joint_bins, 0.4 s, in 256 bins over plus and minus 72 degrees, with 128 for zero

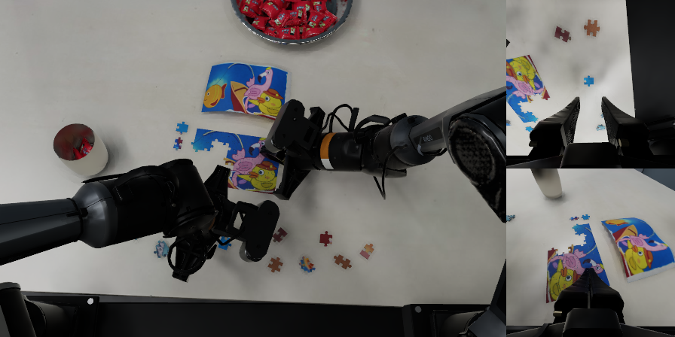R joints 26 119 -40 -55 -38 18, 294 -26 13, 27 67 -69, 92 -38 -1, 0. L joints -57 92 -47 4 48 43, 142 67 48, -1 3 -100, -95 31 2, 37. Camera -1 -4 704, 36 1 -93, 2 -100 0

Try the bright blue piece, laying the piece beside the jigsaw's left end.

128 128 128 128 128 128 0 126 132 125 128 127 125 97
